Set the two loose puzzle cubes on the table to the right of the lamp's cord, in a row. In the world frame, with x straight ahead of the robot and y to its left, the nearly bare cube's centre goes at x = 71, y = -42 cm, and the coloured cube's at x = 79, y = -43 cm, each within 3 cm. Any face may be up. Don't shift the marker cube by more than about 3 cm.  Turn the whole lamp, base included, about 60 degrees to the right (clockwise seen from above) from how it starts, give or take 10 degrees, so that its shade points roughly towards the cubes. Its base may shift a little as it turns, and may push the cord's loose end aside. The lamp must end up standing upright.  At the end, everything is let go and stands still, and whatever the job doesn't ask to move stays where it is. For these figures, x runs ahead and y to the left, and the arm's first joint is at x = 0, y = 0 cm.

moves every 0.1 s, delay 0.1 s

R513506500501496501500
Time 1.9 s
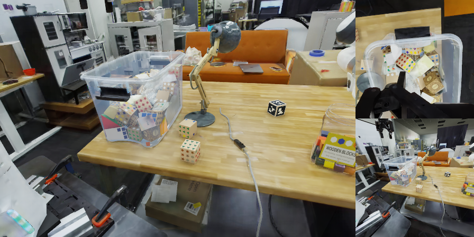C529 R442503416489599510410486541087e395435302

R527513500502492502500
R532515500502490502500
R539519501502489502500
R542520502503487502500
R544520503504486502500
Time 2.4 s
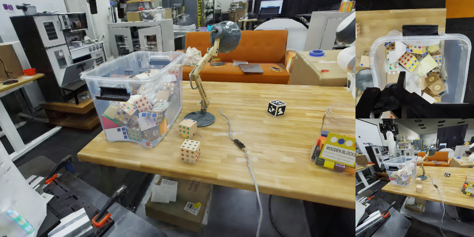C529 R451508415486599510407484532087e398434305

R546519503504485502500
R547518504505485503500
R547517506505485503500
R547517507506485503500
R548517508506485503500
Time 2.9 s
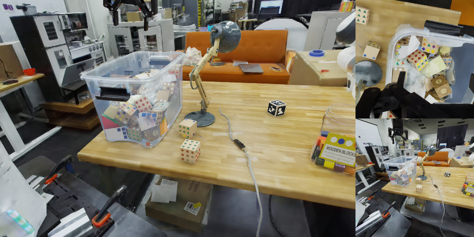C529 R467517414482598512403480515087e405433313

R547517508507486503500
R548518509507486502500
R548520509507486502500
R547521509507486502500
R547523509507485502500
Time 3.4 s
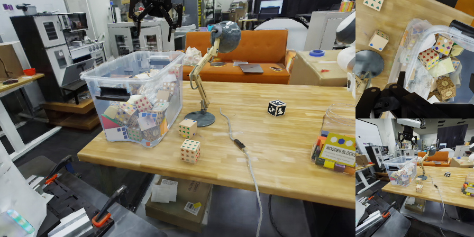C529 R483525414477596515403477496087e413434323

R546525510508485502500
R546527510508486501500
R544530511508486501500
R542532512508486501500
R540533512508486501500
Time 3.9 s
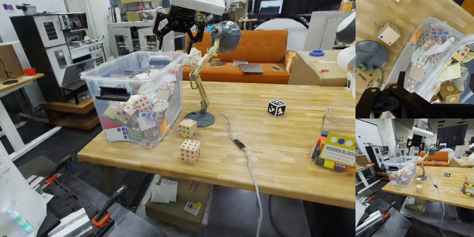C529 R497536415472594519406476477087e422437335

R538536513508486500500
R535538514509486500500
R533539514509486499500
R529541515510486499500
R525542516510486499500
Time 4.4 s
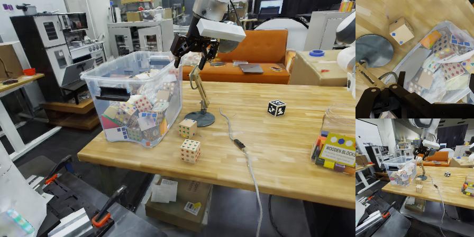C529 R507551417467592522411478460087e432443347

R522543517510487499500
R518544518510487499500
R515544519511487499500
R512544519511487499500
R509544519511487499500
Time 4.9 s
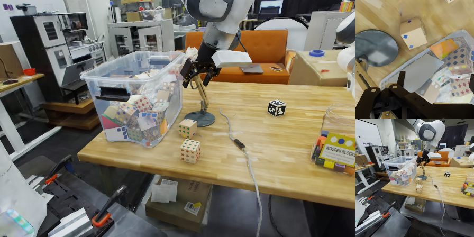C529 R512568421464589526419483444087e441452355

R506545519510487499500
R505544519510487499500
R502544520511487499500
R501541519511488499500
R501537518510490500500
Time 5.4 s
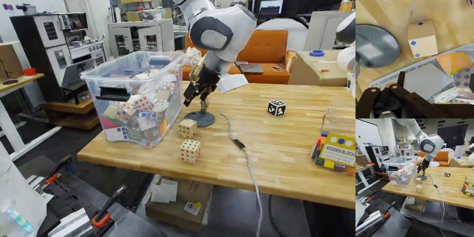C529 R511586425459587528429490430087e449461361

R502528515508492500500
R503522514508493499500
R504517513507494499500
R504513513507495499500
R504511512506497499500
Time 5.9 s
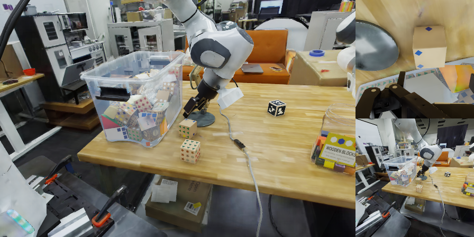C529 R508597428456585529437494422087e454468364

R504509511506497500500
R504508510505498500500
R504507509505498500500
R504507509505498500500
R504506509505498499500
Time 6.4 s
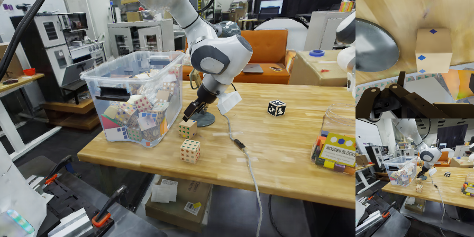C529 R508601429455584530440496420087e455471365

R505504509505499499500
R505502508504499499500
R505499507504500500500
R506498507503500500500
R506498507503500500500
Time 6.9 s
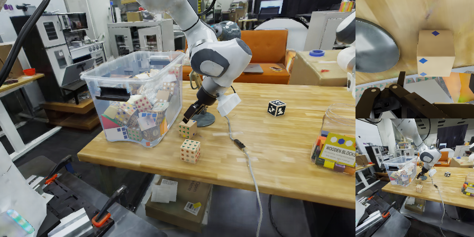C529 R507603430455584530441497419087e456472365

R505498507503500500500
R504499505
R502500503
hold
hold
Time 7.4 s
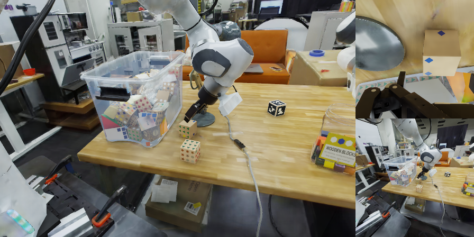C529 R509603431455583533441500419087e457473365

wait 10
R497510498500498500500
R494522497500496500500
R492531497500496500500
R492537497500496500500
R495534498
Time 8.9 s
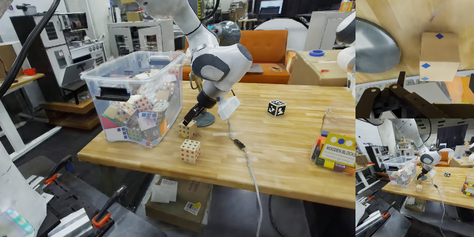C529 R506607430453582531444499417087e458475366

R499529500
R503519502
R505511503
R506506503501501497460
R506504503501501497460
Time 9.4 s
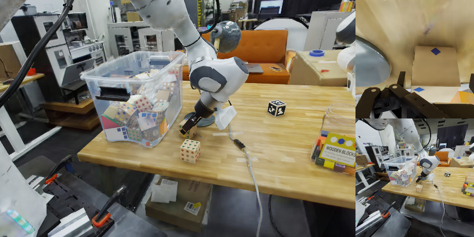C529 R504615429451582530446498416086e459479367

R505504503501501498460
R503503502500500499460
R502503501500500499460
R502503500500500499460
R501490500500500499460
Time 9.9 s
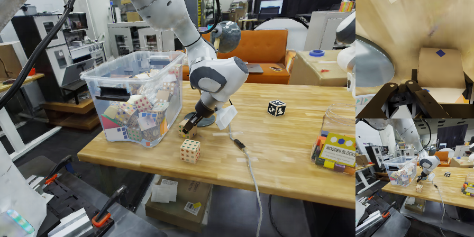C529 R505615430453583531445500416057e460479367

R501477500500500499460
R501466499
R499456498499500500460
R497460496499500501460
R492469492498500502460
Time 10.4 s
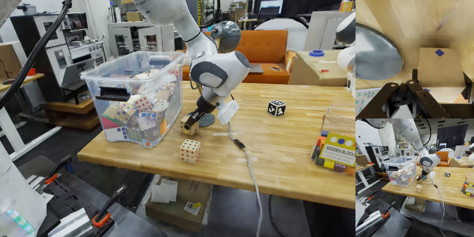C529 R508610433455583533445503417056e459477366

R489480488497499502490
R488487487496499503490
R488489487496499503490
R489489488496499503490
R491489490497500502490
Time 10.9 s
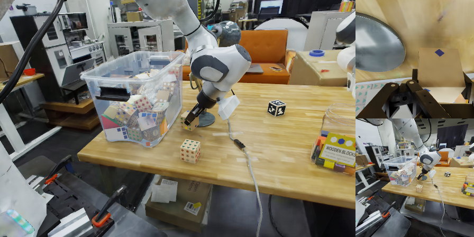C529 R507606432454583533445503416056e458474365

R495490493
R497493496
R499497498
hold
R500503501
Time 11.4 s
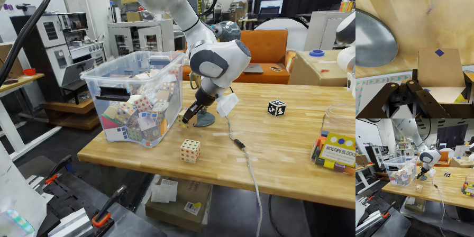C529 R505603430453583531445500416056e457471364

R501504501
R501503502
R502503502
R502503502
R502503502
R502503502
R502503502
R503503502
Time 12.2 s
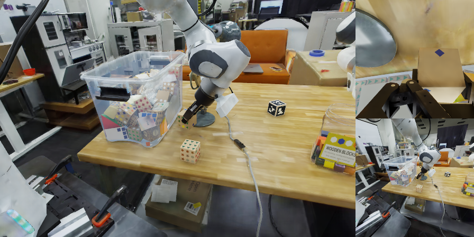C529 R505603430453583531445500416056e456471364

R503503501
R503502501
R503502502
R502501502
R502501502
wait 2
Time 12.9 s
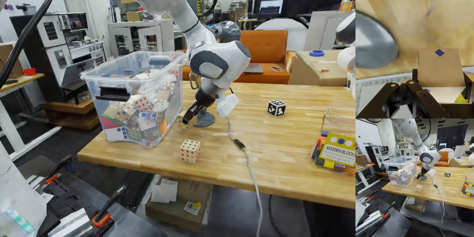C529 R506604430453583531445500416056e457472364

hold
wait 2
R513498497498508498490
R526497494496516497490
R536496490495522497490
R540494489496526497490
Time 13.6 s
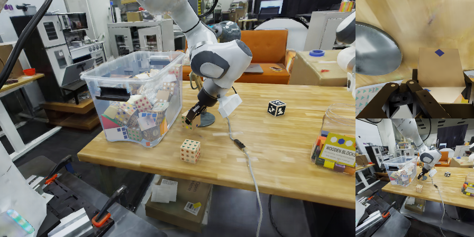C529 R510604429458585532439499421056e457472364

R541492489496527497490
R540491489497528497490
R539491490497528498490
R539491490498528498490
R539491489498529499490
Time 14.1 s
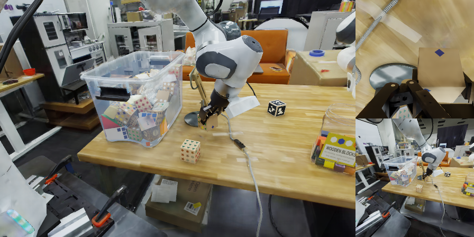C529 R527604425474589538416499445056e458472363

R540492489499529499490
R541493489499529499490
R542494489500529499490
R543496489501529499490
R544499489501529499490
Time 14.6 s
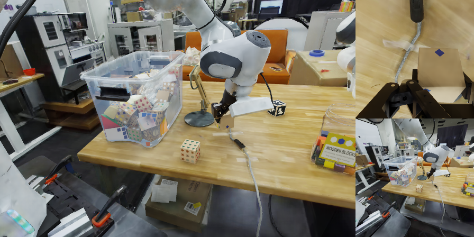C529 R543601421491591541402501478056e458472363

R544501489501528499490
R545502489502528499490
R546502489503528499490
R547502488503529498490
R548502488504529498490
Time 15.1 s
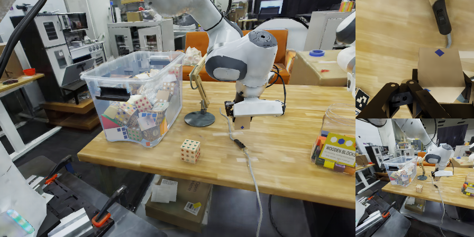C529 R559600417508590542401503513056e460476363

R548502488505529498490
R548503488506528499490
R549503487506528499490
R550504487507528498490
R550505487507528498490
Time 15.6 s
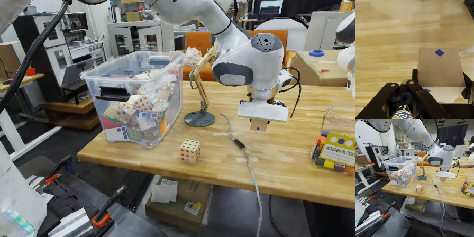C529 R575600412525588541412504547056e463482364

R546515488508528498490
R543523489509528498490
R533534492507520498490
R524542494504513499490
R516540497503507499490
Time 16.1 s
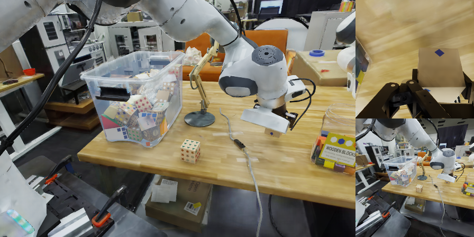C529 R588606409539584537429501571056e467492365

R512533498503504499490
R511520499503503498490
R510509499503503498490
R507506498502502499532
R505507497502502499532
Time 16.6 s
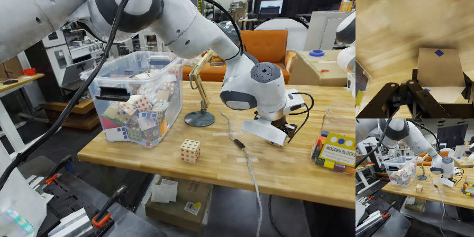C529 R590615409540584536432501573056e470502365

R504507496502502500532
R503506496502502500525
R501488494502502500515
R498471491502502500506
R494454490
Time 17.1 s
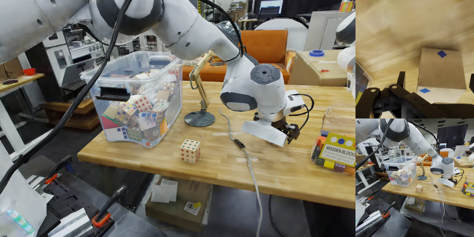C529 R591615408541584536432501574087e470502365

R488442488
R485453488
R482470488
R481487489499499503500
R481499491498498503500
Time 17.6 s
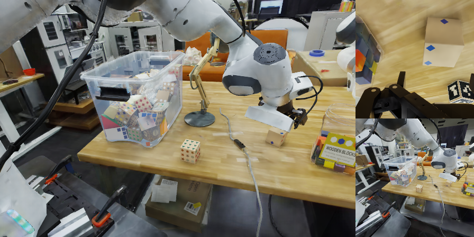C529 R593600407544581538434501575087e468492363

R483502493498498503500
R485501495498498503500
R487498496499498502500
R490498496
R493499496
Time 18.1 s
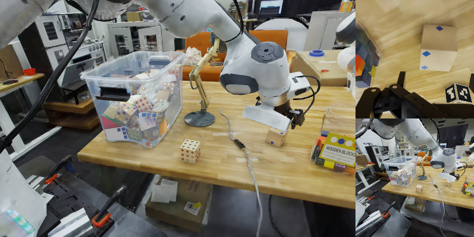C529 R590600406543583537434501575087e467489363

R497500497
hold
R501502500
R502502501
R503502501
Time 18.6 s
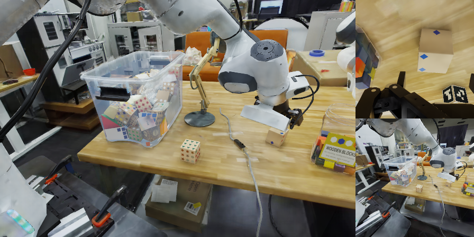C529 R588600405541583537433500574087e467487363

R503501501
R503501500
R504501500
R504501500
R503500501
R503500502
R503500502
R502501501
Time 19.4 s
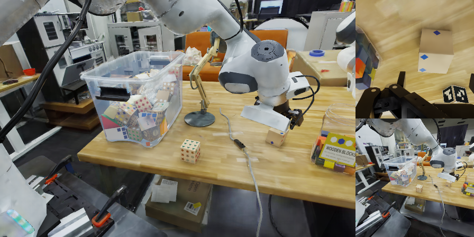C529 R588600405541583537433500574087e467487363

R502502501
R502502500
R502502500
R487501497499498501500
R471500494498496502500
R466498493498496502500
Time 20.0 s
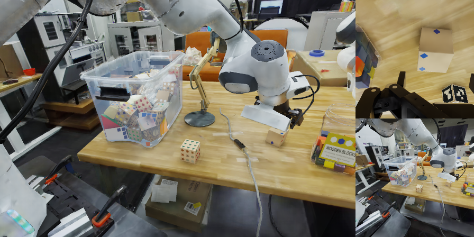C529 R588600406541583538432500573087e467486363

R455493490498495503500
R448487488498495503500
R442484486498495503500
R437484485498495503500
R434484484498495503500
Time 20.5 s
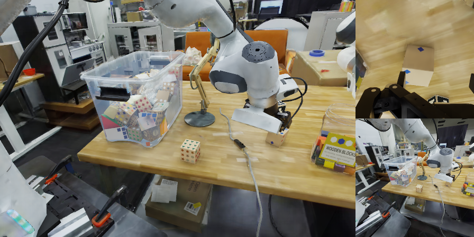C529 R576601404535586538426501567087e464479361

R434486483497494503500
R433487482497494503500
R434488481497494503500
R434488481498495503500
R435489481498495502500
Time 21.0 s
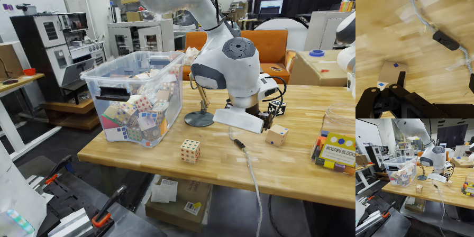C529 R557600401528588538420500560087e458468358

R435490481498495502500
R436491481499495501500
R436492481499495500500
R437493480500495499500
R438493480500495499500
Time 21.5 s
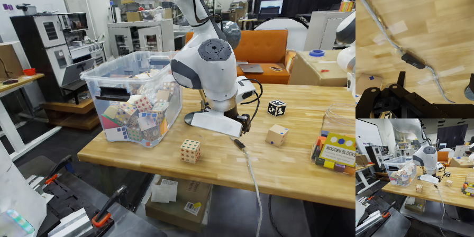C529 R538601398523589540415499552087e452460355

R439494479500495499500
R443494479499496499500
R448493480499496499500
R457492483
R463492485500498499500
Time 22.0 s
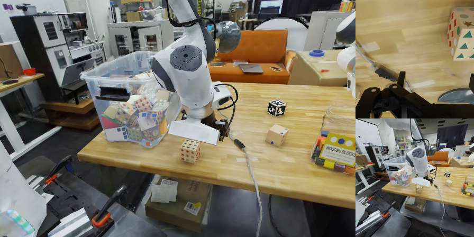C529 R521602394521589542411499545087e448454352

R467492486
R470493488500499500500
R473493490
R475492491
R477492492501500500500
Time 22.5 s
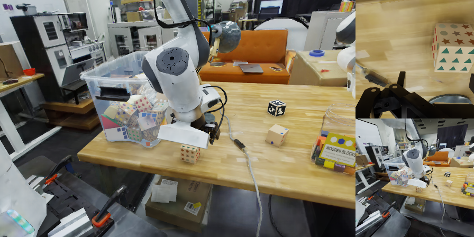C529 R513603392519589542409500542087e445452351

R478492493
R478492493
R479492493
R482492493
R485492494
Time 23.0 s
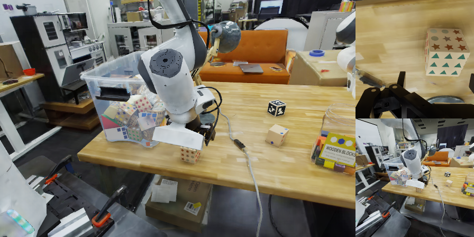C529 R510603391519589542409500541087e444451350

R487492494
R488492494
R488492494
R488492494
R490492494
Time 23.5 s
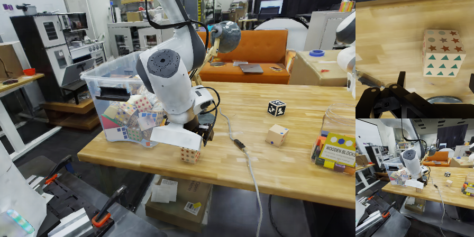C529 R508603391519588543409500541087e443450350

R494493495
R498495497
R500498498
hold
R502503500
